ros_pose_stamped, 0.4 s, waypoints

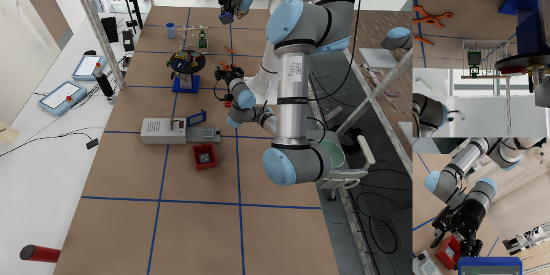R 305 31 513, 5 91 -42, 52 34 79, 56. L 300 194 340, 28 -94 -18, 96 28 3, 72. Camera 377 1107 1048, 1 -55 -83, -100 -3 1
right_pose: {position: {x: 0.3053, y: 0.0315, z: 0.5131}, orientation: {x: -0.240, y: -0.808, z: -0.523, w: 0.125}}
right_gripper: {position: 0.0559}
left_pose: {position: {x: 0.2999, y: 0.1940, z: 0.3403}, orientation: {x: 0.467, y: 0.609, z: -0.375, w: 0.520}}
left_gripper: {position: 0.0718}

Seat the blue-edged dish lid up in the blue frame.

right_pose: {position: {x: 0.3054, y: 0.0314, z: 0.5131}, orientation: {x: -0.240, y: -0.808, z: -0.523, w: 0.125}}
right_gripper: {position: 0.0163}
left_pose: {position: {x: 0.3039, y: 0.2243, z: 0.2435}, orientation: {x: 0.602, y: 0.615, z: -0.154, w: 0.486}}
left_gripper: {position: 0.0720}
